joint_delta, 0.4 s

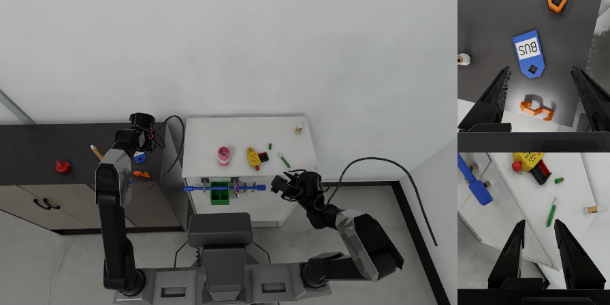R joints 16 83 -25 -26 1 -51, 313 -237 103, 78 26 -57, 62 -49 61, 36. L joints -8 126 -109 43 20 -6, 485 324 93, 46 28 -84, 12 -96 -26, 69. Camera -81 -7 958, 52 -3 -86, -4 -100 1

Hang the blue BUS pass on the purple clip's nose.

R500500500500500500501 L570570372594405409501
